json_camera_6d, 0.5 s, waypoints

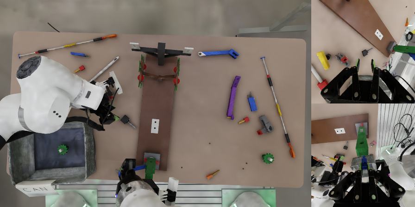R -96 209 621, -30 -1 95, -10 100 -2, 20. L -155 37 769, 40 35 84, 40 76 -51, 44. Camera 852, -2 -2 -100
{"right": {"position": [-0.096, 0.209, 0.621], "rotation": [0.949, 0.098, 0.299, -0.096, 0.995, -0.021], "gripper": 0.020}, "left": {"position": [-0.155, 0.037, 0.769], "rotation": [0.824, -0.542, -0.165, 0.399, 0.762, -0.509], "gripper": 0.044}}

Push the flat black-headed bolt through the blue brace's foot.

{"right": {"position": [-0.096, 0.210, 0.621], "rotation": [0.949, 0.098, 0.299, -0.096, 0.995, -0.022], "gripper": 0.000}, "left": {"position": [-0.159, 0.034, 0.778], "rotation": [0.877, -0.067, -0.475, -0.137, 0.913, -0.383], "gripper": 0.044}}
